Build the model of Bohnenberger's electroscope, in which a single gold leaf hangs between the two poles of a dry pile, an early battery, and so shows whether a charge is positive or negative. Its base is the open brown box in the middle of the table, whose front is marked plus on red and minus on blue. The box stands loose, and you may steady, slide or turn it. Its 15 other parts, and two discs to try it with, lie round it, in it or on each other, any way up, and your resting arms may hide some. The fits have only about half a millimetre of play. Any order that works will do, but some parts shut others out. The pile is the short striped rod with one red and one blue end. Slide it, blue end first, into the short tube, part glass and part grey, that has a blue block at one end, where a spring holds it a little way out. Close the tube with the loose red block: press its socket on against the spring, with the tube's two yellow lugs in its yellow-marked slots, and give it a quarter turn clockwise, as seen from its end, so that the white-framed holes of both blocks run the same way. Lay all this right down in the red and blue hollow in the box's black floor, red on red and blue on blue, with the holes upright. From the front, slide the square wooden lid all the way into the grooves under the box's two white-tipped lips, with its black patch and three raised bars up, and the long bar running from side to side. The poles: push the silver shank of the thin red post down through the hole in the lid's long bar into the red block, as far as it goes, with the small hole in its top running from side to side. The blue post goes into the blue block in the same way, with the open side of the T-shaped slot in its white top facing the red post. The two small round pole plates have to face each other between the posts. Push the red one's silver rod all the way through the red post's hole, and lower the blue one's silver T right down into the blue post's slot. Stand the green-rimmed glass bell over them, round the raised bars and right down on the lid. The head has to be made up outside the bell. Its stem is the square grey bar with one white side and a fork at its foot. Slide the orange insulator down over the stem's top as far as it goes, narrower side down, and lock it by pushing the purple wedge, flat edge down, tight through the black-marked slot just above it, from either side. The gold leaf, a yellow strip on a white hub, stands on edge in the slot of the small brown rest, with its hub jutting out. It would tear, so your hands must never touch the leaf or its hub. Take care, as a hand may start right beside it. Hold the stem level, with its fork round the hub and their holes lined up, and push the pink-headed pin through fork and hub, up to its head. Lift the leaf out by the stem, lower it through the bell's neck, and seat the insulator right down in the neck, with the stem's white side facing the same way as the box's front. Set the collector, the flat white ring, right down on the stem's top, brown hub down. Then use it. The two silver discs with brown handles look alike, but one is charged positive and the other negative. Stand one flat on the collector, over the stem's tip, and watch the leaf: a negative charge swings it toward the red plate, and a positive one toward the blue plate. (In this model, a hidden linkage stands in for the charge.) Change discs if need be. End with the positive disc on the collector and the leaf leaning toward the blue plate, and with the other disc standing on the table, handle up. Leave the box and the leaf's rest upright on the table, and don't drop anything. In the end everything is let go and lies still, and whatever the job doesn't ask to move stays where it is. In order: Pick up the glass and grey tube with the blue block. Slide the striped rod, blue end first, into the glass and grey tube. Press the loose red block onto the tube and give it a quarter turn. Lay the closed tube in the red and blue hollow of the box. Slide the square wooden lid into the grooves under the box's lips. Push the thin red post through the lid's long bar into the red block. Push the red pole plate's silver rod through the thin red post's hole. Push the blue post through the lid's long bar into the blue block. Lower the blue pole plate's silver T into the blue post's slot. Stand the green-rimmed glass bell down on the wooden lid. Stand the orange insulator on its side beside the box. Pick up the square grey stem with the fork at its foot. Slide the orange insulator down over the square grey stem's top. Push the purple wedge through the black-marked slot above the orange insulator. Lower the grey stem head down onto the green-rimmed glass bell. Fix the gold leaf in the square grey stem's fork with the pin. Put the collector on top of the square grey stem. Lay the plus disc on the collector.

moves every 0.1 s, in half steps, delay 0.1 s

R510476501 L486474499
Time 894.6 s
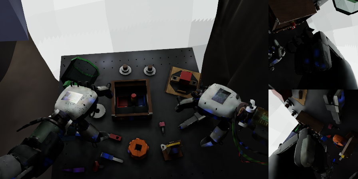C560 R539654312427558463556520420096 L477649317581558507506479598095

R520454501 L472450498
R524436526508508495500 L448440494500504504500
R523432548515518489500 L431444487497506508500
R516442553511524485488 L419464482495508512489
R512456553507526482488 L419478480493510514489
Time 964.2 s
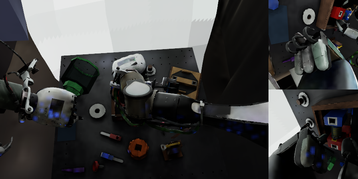C560 R491653337453588497505500400033 L442650318485599500599515505052

R498514498
R502514498
R502516500
R502514500
R502514500
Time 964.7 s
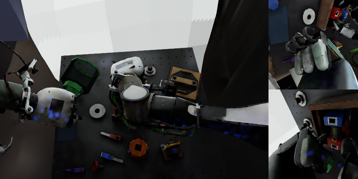C560 R491656336454588497506500400033 L442650318485599500599515505052

R500516500
R500514498
R500510498
R498504498
hold
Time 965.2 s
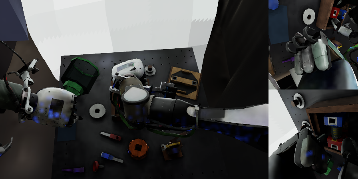C560 R491658336454589497505499400033 L442650318485599500599515505052

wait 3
R498504498
R496504498502498500490
R498508498
R500512498
R500514498
R500514498
R500516500
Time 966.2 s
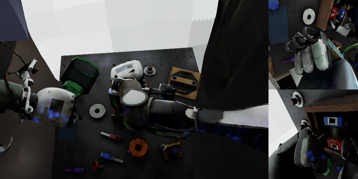C560 R490659336453588498506501400033 L442650318485599500599515505052

R500500500
hold
hold
hold
R502504498
R504502498
R502506498
R500510498
R500514496
R502516498
R500500500
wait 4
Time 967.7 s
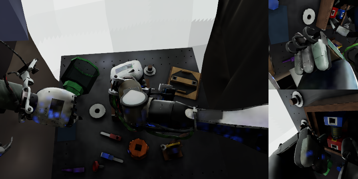C560 R490659336453588498506501400033 L442650318485599500599515505052

hold
R502502498
R504500496
R504500496
R502504496
R500506496
R500508498
R500508498
R500508498
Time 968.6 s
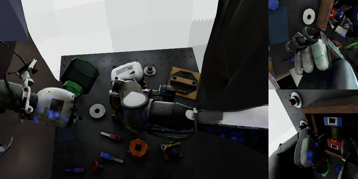C560 R491660336453588498507501400033 L442650318485599500599515505052

R502508498
R500508498
R500510498
R500514498
R502516498
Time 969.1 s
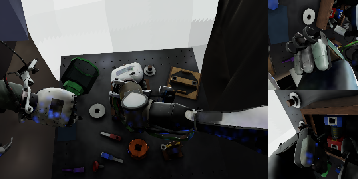C560 R491661336453588498506501400033 L442650318485599500599515505052

R500500500
hold
hold
hold
hold
